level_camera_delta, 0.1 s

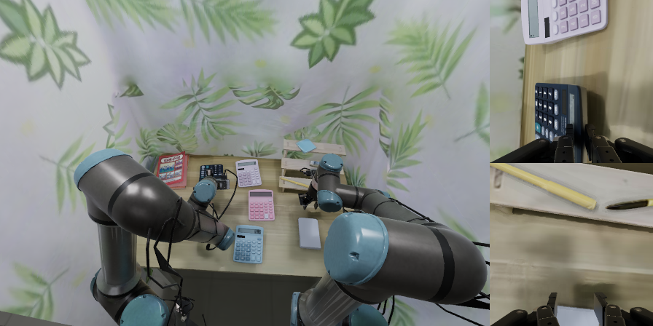R 312 922 512, 0 100 0, 100 0 4, 45. L -141 930 644, -6 75 65, 6 66 -75, 16. Camera 986, 2 77 63, 100 -2 0

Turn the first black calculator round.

R500500500500500500499 L527493476501450501484
